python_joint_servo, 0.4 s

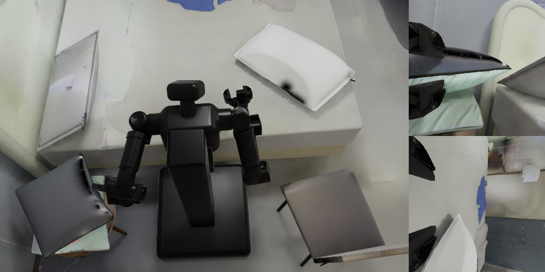R joints 44 -10 -7 -150 -11 24 4, 381 -234 215, 96 13 -24, 14 -99 2, 82. L joints 81 12 6 -111 0 14 80, -143 553 111, 23 97 -4, 15 -7 -99, 44. Camera -817 -131 1953, 46 4 -89, -3 -100 -6
right.servo_j([0.766, -0.172, -0.130, -2.611, -0.186, 0.420, 0.062])
right.gripper.move(0.082)
left.servo_j([1.413, 0.218, 0.110, -1.945, -0.001, 0.252, 1.405])
left.gripper.move(0.044)

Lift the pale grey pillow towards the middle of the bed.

left.servo_j([1.426, 0.192, 0.068, -1.962, -0.033, 0.254, 1.438])
left.gripper.move(0.046)
